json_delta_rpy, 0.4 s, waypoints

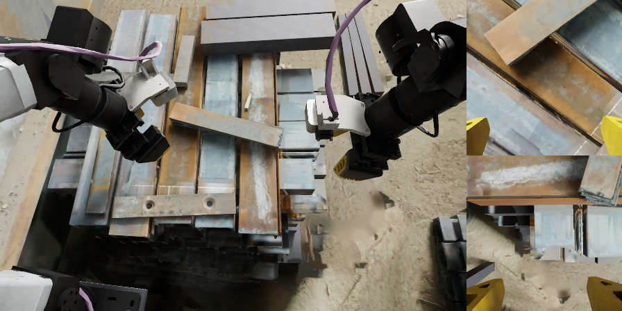R 278 -124 99, -6 41 -91, 100 9 -2, 61. L 300 202 82, 21 -30 -93, -73 -68 5, 84. Camera 52 -2 554, 41 9 -91, 11 -99 -5

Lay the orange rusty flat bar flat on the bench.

{"right": {"position": {"x": 0.0, "y": -0.2, "z": -0.1}, "grip": 0.66}, "left": {"position": {"x": 39.2, "y": -77.2, "z": 12.1}, "rotation": {"roll": -0.2, "pitch": -3.4, "yaw": -32.5}}}
